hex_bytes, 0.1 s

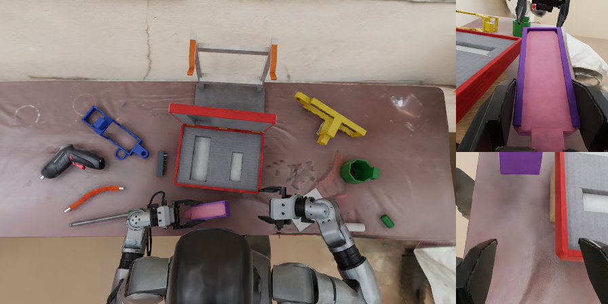R 111 748 -14, -78 62 7, 4 -7 100, 65. L -63 767 -38, 99 3 12, 12 -6 -99, 44. Camera 860, 2 98 17, 100 -2 0

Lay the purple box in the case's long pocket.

7EA85D7B97A985A8243038897C07FA86285E7A0FFF
